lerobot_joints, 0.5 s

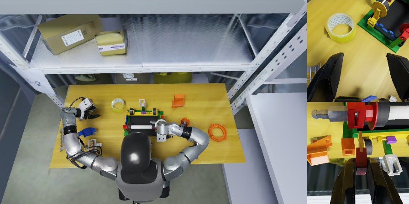R joints -85 -67 48 -36 -22 -19 92, 267 -94 202, 51 2 -86, -1 100 1, 12. L joints -88 86 -73 42 -57 17 -82, 328 275 198, 37 -64 -67, -82 -57 10, 55. Camera -82 -38 1116, 46 -2 -89, 0 -100 2
{"right_j1.pos": -85.1, "right_j2.pos": -67.5, "right_j3.pos": 48.1, "right_j4.pos": -36.2, "right_j5.pos": -22.2, "right_j6.pos": -19.1, "right_j7.pos": 91.8, "right_grip.pos": 14, "left_j1.pos": -87.9, "left_j2.pos": 85.5, "left_j3.pos": -72.5, "left_j4.pos": 41.7, "left_j5.pos": -56.6, "left_j6.pos": 17.2, "left_j7.pos": -81.8, "left_grip.pos": 67}

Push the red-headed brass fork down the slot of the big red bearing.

{"right_j1.pos": -101.2, "right_j2.pos": -65.4, "right_j3.pos": 72.8, "right_j4.pos": -39.9, "right_j5.pos": -24.4, "right_j6.pos": -4.2, "right_j7.pos": 90.6, "right_grip.pos": 0, "left_j1.pos": -87.9, "left_j2.pos": 85.5, "left_j3.pos": -72.5, "left_j4.pos": 41.7, "left_j5.pos": -56.6, "left_j6.pos": 17.2, "left_j7.pos": -81.8, "left_grip.pos": 66}
